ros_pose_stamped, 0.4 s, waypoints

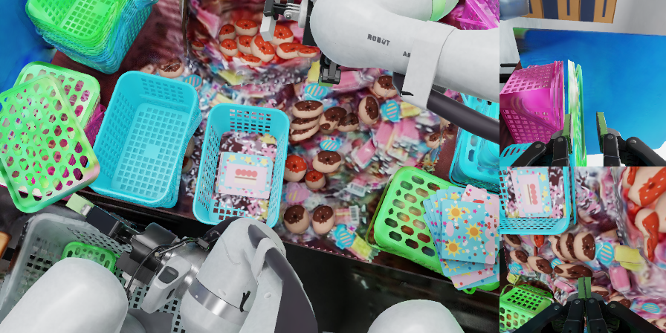R 477 -82 158, -18 1 -98, 98 -1 -18, 0. L 223 288 130, 39 91 11, -10 -7 99, 31. Camera 68 -4 954, 29 3 -96, 12 -99 0
right_pose: {position: {x: 0.4767, y: -0.0824, z: 0.1583}, orientation: {x: -0.709, y: -0.700, z: 0.059, w: 0.066}}
right_gripper: {position: 0.0001}
left_pose: {position: {x: 0.2225, y: 0.2884, z: 0.1302}, orientation: {x: 0.115, y: 0.659, z: 0.724, w: 0.172}}
left_gripper: {position: 0.0314}

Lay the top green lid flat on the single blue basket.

right_pose: {position: {x: 0.4767, y: -0.0823, z: 0.1584}, orientation: {x: -0.709, y: -0.700, z: 0.059, w: 0.066}}
right_gripper: {position: 0.0000}
left_pose: {position: {x: 0.2376, y: 0.3048, z: 0.1291}, orientation: {x: 0.195, y: 0.637, z: 0.705, w: 0.243}}
left_gripper: {position: 0.0316}
